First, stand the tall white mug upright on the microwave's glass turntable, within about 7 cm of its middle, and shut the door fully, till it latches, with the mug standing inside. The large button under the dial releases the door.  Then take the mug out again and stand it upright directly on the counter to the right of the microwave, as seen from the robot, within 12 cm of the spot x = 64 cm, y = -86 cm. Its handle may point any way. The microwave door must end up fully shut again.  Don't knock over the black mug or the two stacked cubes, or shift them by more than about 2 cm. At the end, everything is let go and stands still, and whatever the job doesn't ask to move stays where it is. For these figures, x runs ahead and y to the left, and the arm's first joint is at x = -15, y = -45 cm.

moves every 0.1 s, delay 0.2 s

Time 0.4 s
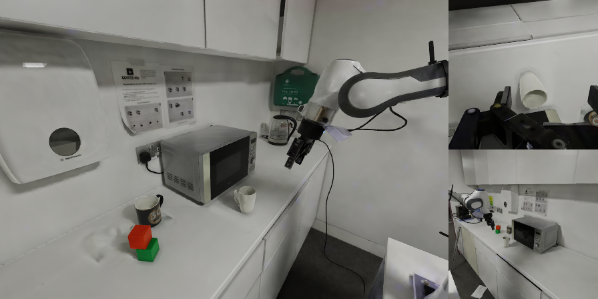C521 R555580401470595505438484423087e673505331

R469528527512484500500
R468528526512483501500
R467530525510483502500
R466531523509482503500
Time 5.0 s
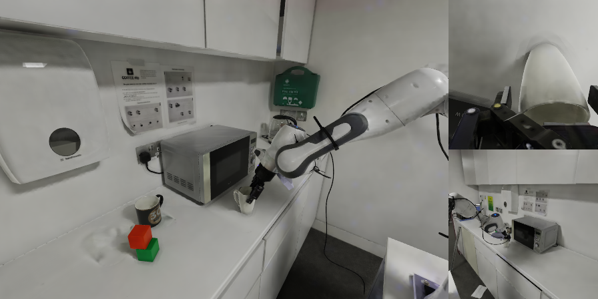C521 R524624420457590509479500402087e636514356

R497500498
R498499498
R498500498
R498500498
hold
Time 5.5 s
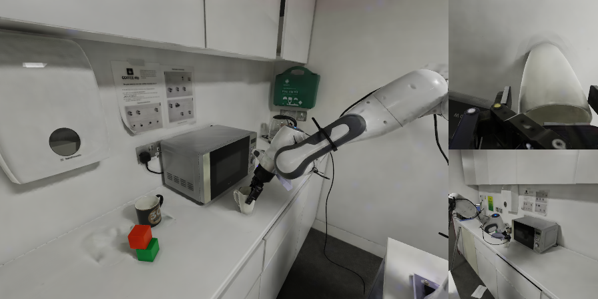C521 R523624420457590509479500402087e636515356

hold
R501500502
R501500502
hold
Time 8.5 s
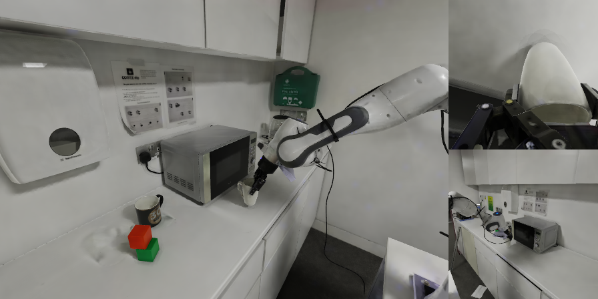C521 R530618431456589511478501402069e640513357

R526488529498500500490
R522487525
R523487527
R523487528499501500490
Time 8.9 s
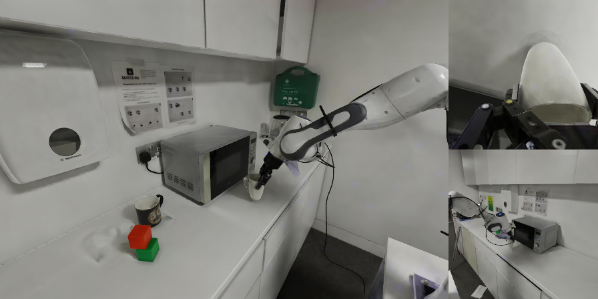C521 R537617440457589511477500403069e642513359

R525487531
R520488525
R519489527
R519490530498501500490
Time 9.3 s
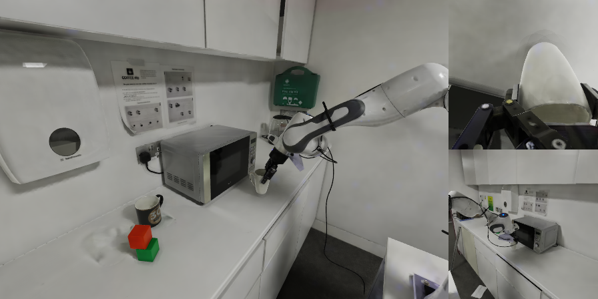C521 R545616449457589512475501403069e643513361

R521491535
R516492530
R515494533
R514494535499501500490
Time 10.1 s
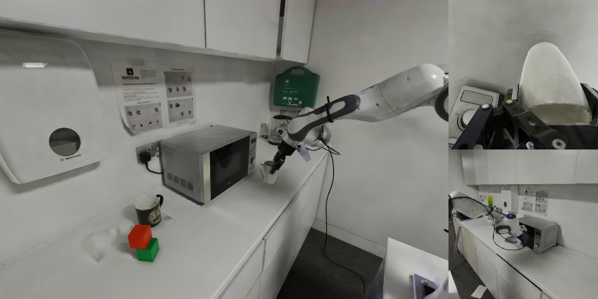C521 R558615469457590513473501404069e645515367

R513495542498501501490
R510496536
R509497538499501500490
R508497540499501500490
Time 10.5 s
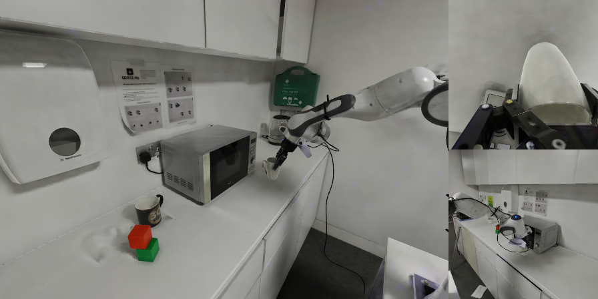C521 R564615479457589513471500404069e644518373

R508497545499502500490
R506497538
R506498541
R505498543499501500490
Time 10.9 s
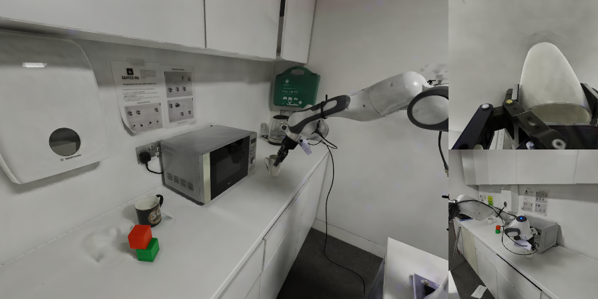C521 R568615490458589514469501405069e643522379

R505498548499502500490
R503498540
R504499542
R504499544498501500490
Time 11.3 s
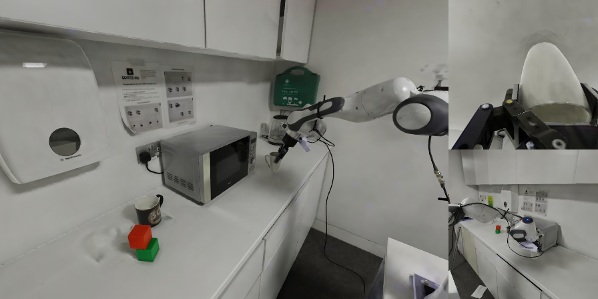C521 R572616502458589515467500406069e642527386

R505498547499502500490
R504498541
R501503536
R498506529
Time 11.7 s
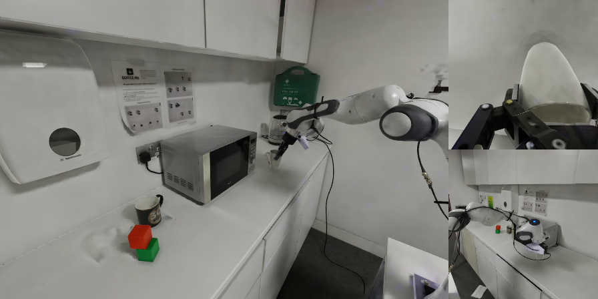C521 R575617513457589516465500406069e642535393

R496507525
R496507521
R496505518499501499490
R496504513
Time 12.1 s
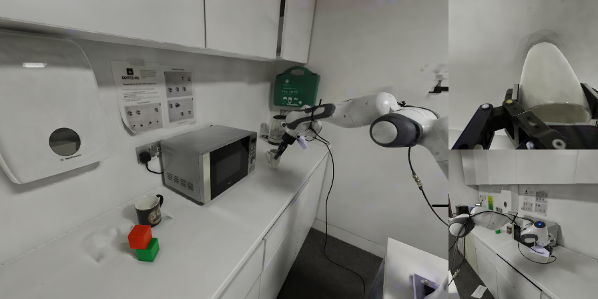C521 R575620520457589516465500406069e641541398

R496503509
R495503505
R496503504
R496503503
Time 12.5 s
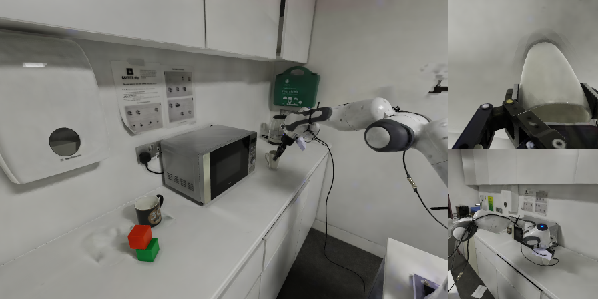C521 R575624523457589516465500406069e640545401

R496502502
R497501501
R497501501
R497501501
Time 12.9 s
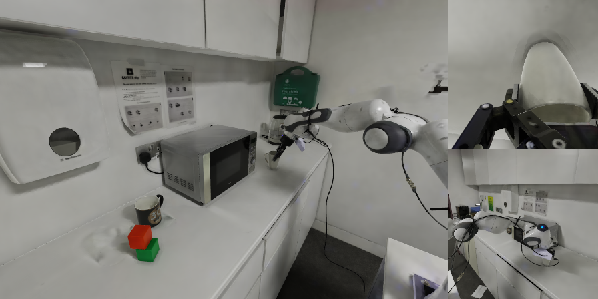C521 R575624524457589516465500406069e640547402

R497501501
R497501501
R498501500
hold
hold
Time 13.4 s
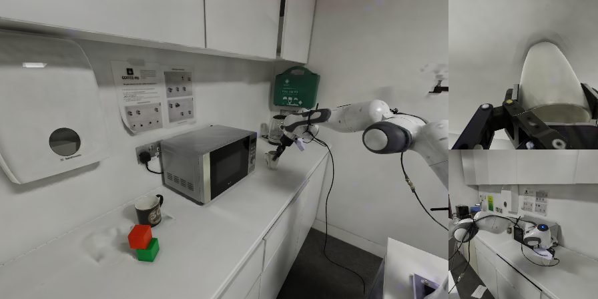C521 R575624524457589516465500406069e640547402

hold
hold
hold
hold
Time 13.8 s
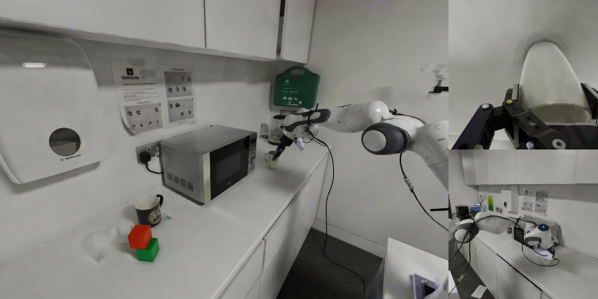C521 R574624525457589515464499407069e640548402

hold
hold
hold
hold
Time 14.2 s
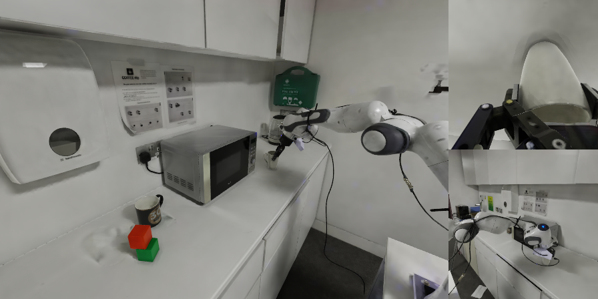C521 R574624524458589515464499407069e639548402

R501501500500500499518
R501501500500500499518
R502501500500500499518
R501500500500500500512
hold
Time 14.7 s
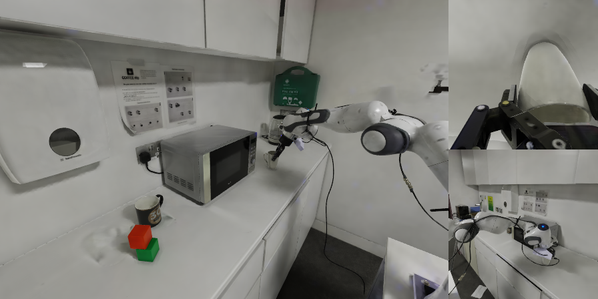C521 R574625524458590515464500407084e639548402

hold
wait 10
R506485497
R512471495
R517458490
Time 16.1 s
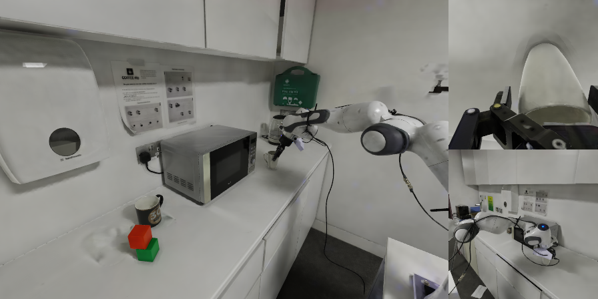C521 R574624525459590516464500407087e640547402

R520451484499499502500
R511457472501498508472
R501466462503497514472
R487486453505496518460
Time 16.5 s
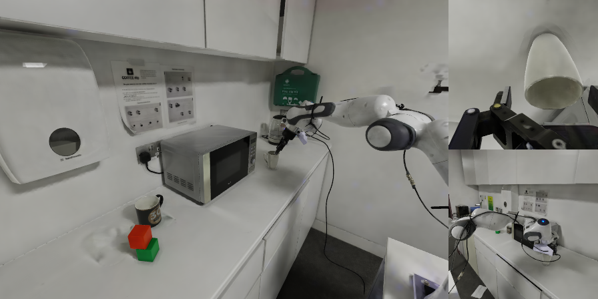C521 R579610524457588518463501407084e643541399

R478502449507496518461
R480511454506496514470
R479518455506497511462
R480520460506497510471
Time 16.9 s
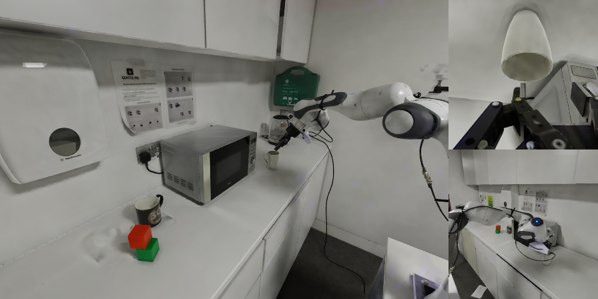C521 R572606515440578520466497406045e646531392

R480519464506497509481
R488515472505498506491
R491512477504499505483
R493510481504499505483
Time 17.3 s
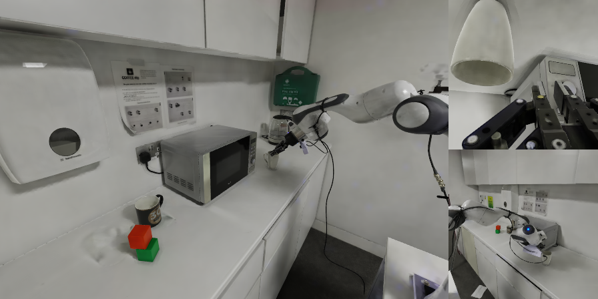C521 R564611505432571521468497405016e647528388

R493509483504499504483
R494509484504499504493
R495508486504499503500
R496506488504499502500
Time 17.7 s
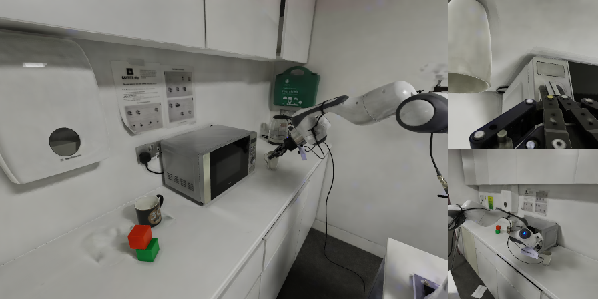C521 R561614501429567521469496405000e647527388

R497505489504499502500
R497505490504500502500
R498506490504500502500
R499506491503500501500
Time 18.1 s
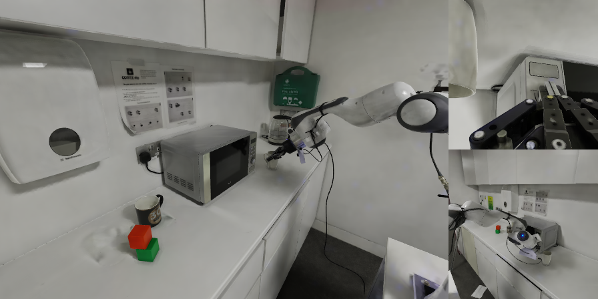C521 R559615499426564521469496405000e647527388

R501505492503500500500
R503503494
R503502496503500500500
R504502496
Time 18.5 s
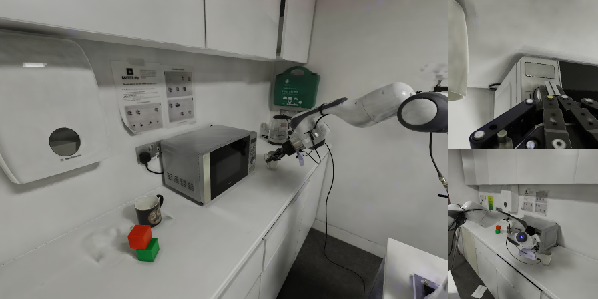C521 R557616498426563522469496405000e647527387

R504502496
R504502496
R503501496
R502500496
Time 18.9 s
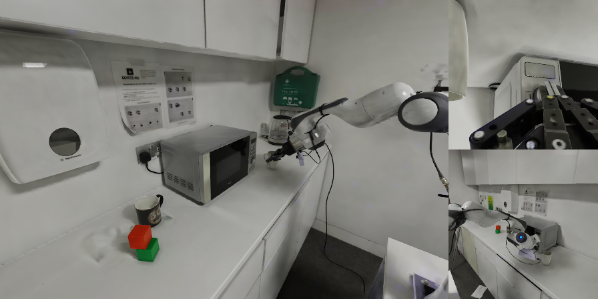C521 R558617498425563522469498405000e648526387

R501499498
hold
hold
hold
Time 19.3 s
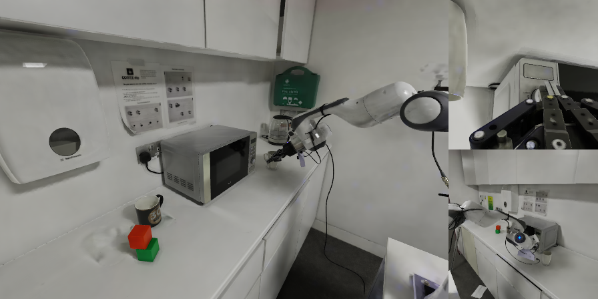C521 R558617496426563523470499405000e648526387

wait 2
R489511504
R479522506
R479522507
R471529512
R468530516
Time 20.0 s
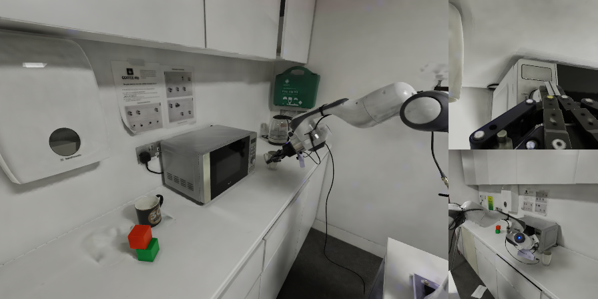C521 R556619495426563523470499405000e647527388

R471525518
R470523520
R472520521
R473518520
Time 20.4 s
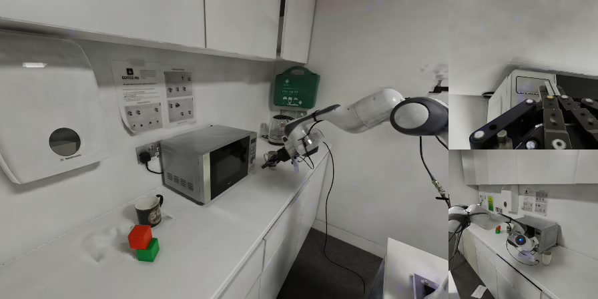C521 R550626496426563522470498405000e644532391

R478514518
R480511518
R482508518
R484507518
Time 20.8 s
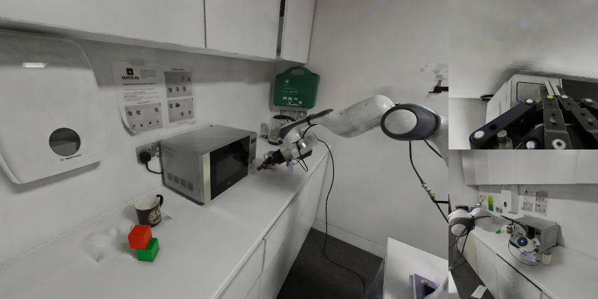C521 R545629499425562522470498405000e641537395

R485507517
R487508516
R488508514
R489508513
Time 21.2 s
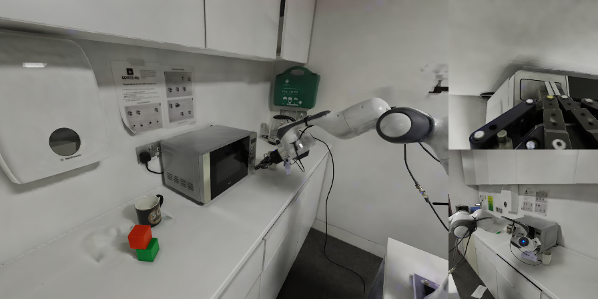C521 R542629501424561523470499405000e640539396

R490508512
R490508512
R490508512
R491507511
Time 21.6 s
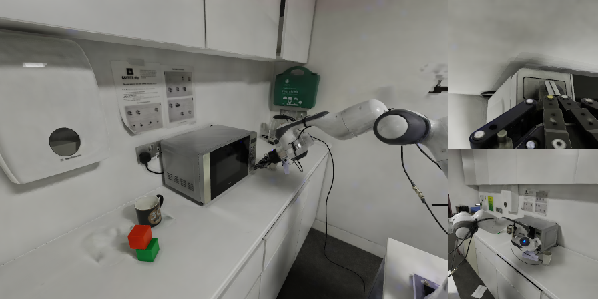C521 R541629502424561523470499405000e639541397

R490507511
R491506511
R491506511
R491506510
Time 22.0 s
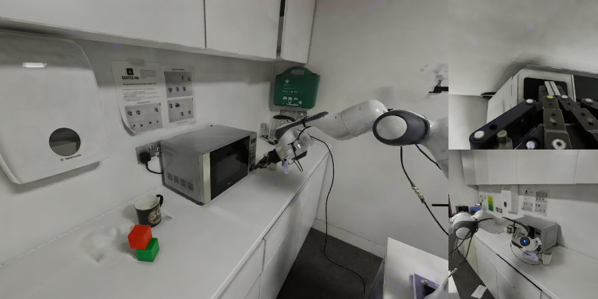C521 R541629502425562523470499405000e638541397

R491506510
R491505509
R492501508
R494497507
R495495506
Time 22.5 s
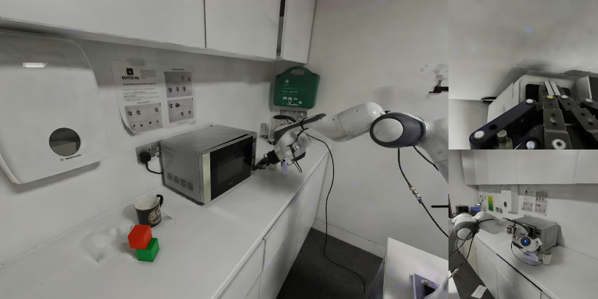C521 R540632503426563523470499405000e637543397

R497495504
R497495504
R497495504
R497495504
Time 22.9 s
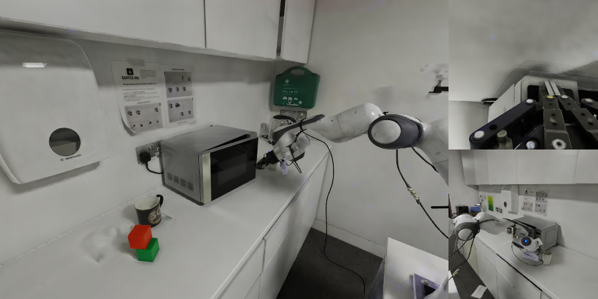C521 R539632504426564523470499405000e636544398

R510492498
R524490491
R526489489
R537479481500500500500
R542468472500500499500
R532446470499502496500
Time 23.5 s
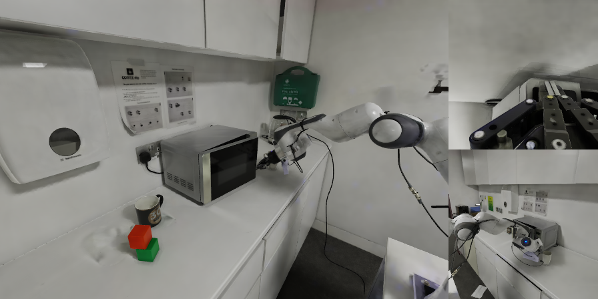C521 R543632505427564524468499405000e638541397

R522430469498503494500
R513420469496505491500
R508418470494506489500
R508421471493507489500
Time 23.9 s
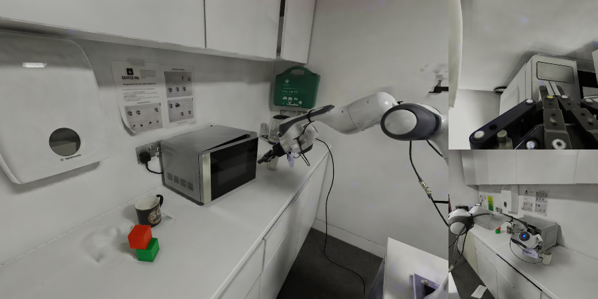C521 R547615504430566527465501406000e641532390

R509426475493508489500
R510428479493509489500
R508429484492509490500
R497438484492510490500
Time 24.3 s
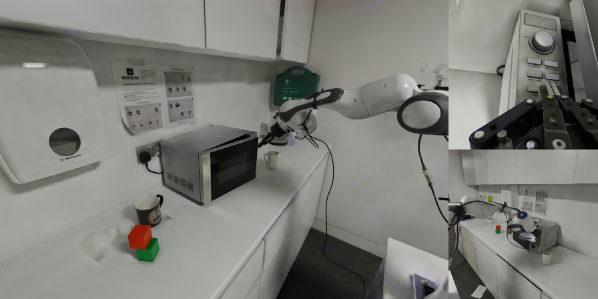C521 R545589499440574529458501409000e640524380

R486447483492511491500
R474469482493511492500
R466488482494511494500
R473503488496508496500
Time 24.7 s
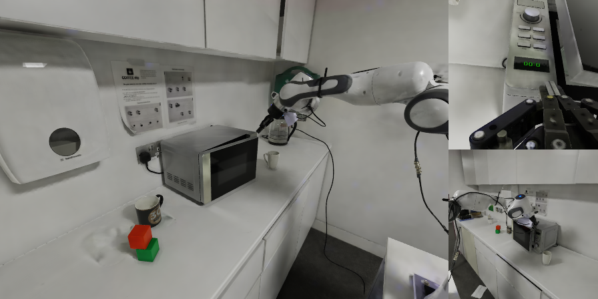C521 R540569494450581531448500414000e638522375

R474511492496508496500
R476513494496508496500
R486511497497506497500
R495510499497503498500
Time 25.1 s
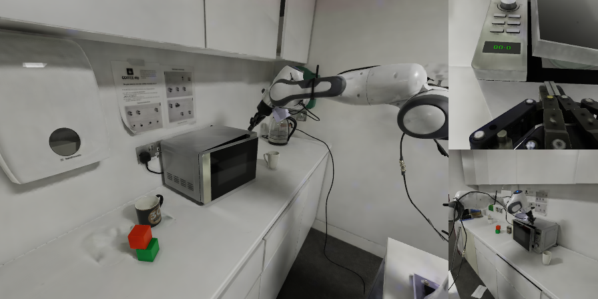C521 R529569490455583533441500419000e632525375

R505518501498502498500
R511526502
R514531500
R514535497
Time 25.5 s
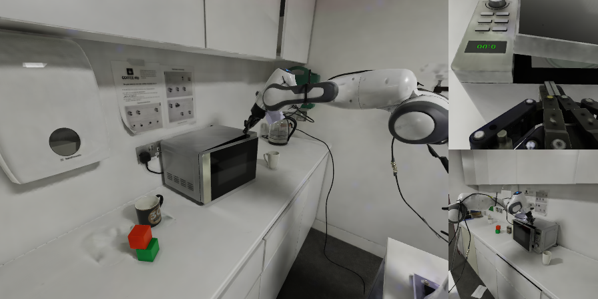C521 R525573489457584533439500421000e629528376

R521527482499497500500
R528518468499494500500
R528509466498493500500
R531501454498492500500
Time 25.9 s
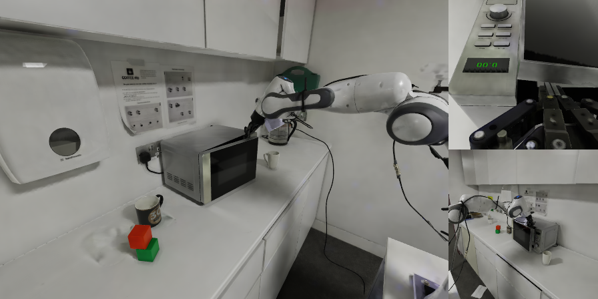C521 R526582489458584534438501421000e629527375

R533499446498491501500
R535500440498490501500
R535503434498489501500
R534504431497489501500
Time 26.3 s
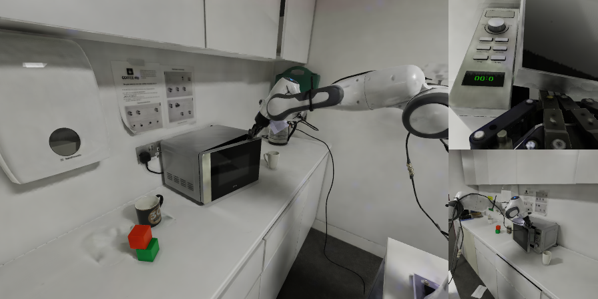C521 R531581481457584532442502418000e634521370

R533506430498489501500
R529506441498491501500
R527506441498491501500
R524507439499490501500
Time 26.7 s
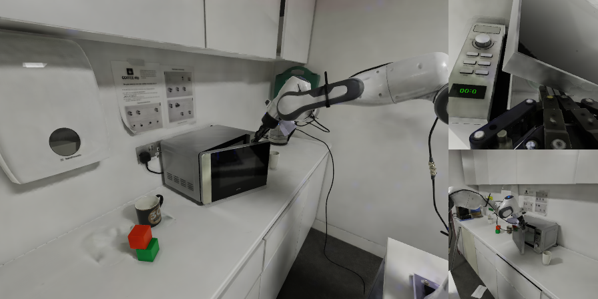C521 R536580468455585528449501414000e642514362

R522507436499490501500
R520506444499491501500
R518506442499491501500
R517506441499490501500
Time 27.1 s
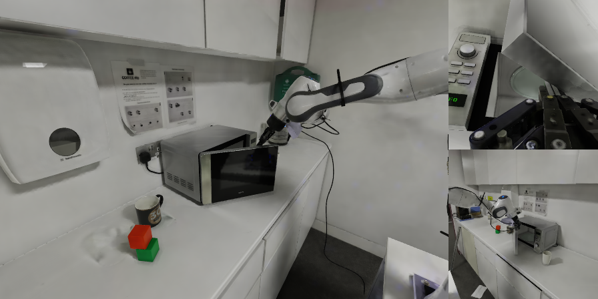C521 R538580455454585524454501411000e648510355

R515506437499490501500
R514506447499491501500
R513506449500492501500
R511507454500492501500
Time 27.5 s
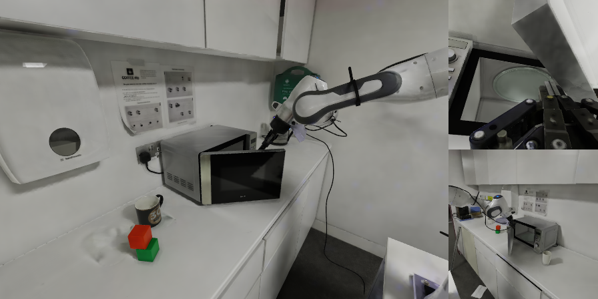C521 R538580442452585521460500408000e653508349

R511507457500492501500
R511507461500493501500
R511507465500494501500
R511507469500494501500
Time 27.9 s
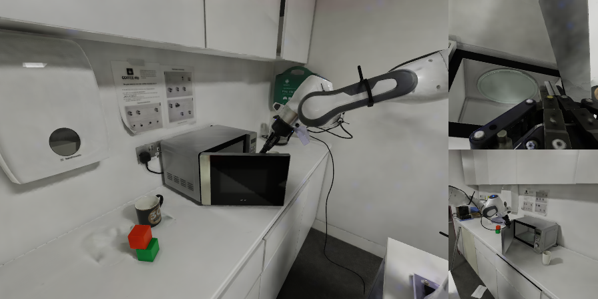C521 R537580433451585519464500407000e656506346

R511507473500495501500
R511507475500495501500
R511507477500495501500
R511507477499495501500
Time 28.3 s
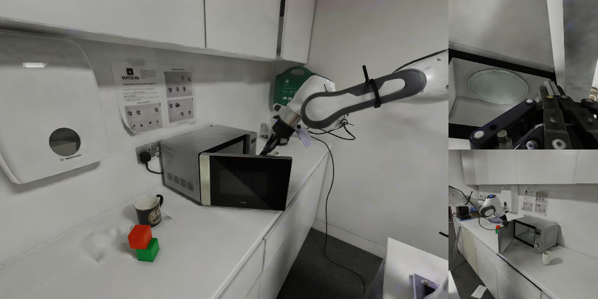C521 R536580428451585517467500406000e658506344

R511506477499495501500
R511506479500496501500
R512506481500496501500
R513507484500497501500
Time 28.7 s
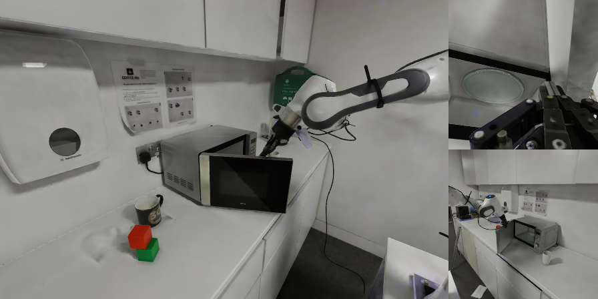C521 R535580426450585516468500405000e658506343

R514507486500497501500
R514507487500497501500
R514507487500497501500
R514507488
